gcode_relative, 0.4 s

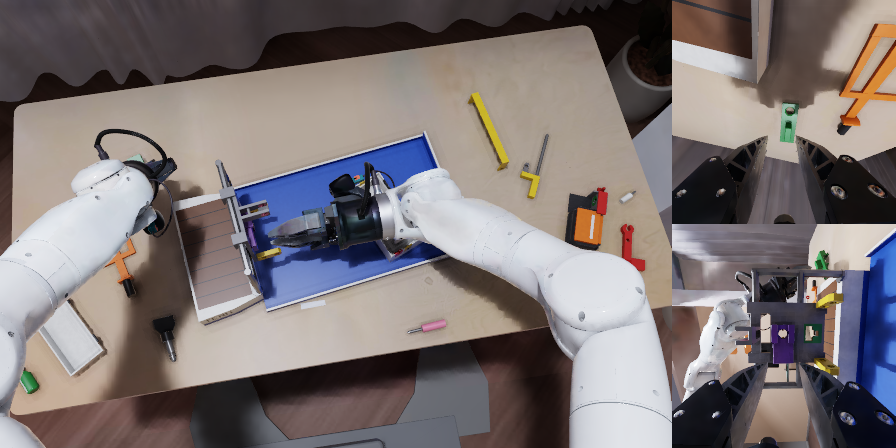R 440 67 142, -4 100 -1, 0 -1 -100, 38. L 616 304 74, 52 12 -84, -35 93 -9, 31. Camera 172 15 999, 31 -4 -95, -14 -99 0

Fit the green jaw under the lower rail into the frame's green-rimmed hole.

T1 G91 G1 X0.0 Y0.0 Z0.0 A0.0 B0.0 C0.0 S37.0
T2 G91 G1 X1.4 Y2.8 Z-11.3 A4.1 B0.0 C-1.6 S30.5
